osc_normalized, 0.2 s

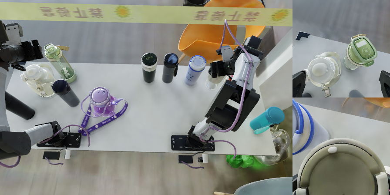R 316 -429 179, 40 13 -91, 22 -97 -4, 83. L 289 382 328, 67 16 -72, 24 -97 0, 90. Camera -177 -99 926, 42 1 -91, 3 -100 0

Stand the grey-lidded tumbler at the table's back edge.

[0.122, -0.065, -0.057, 0.003, 0.000, 0.044, 0.05, 0.000, 0.000, 0.000, 0.000, 0.000, 0.000, -1.00]
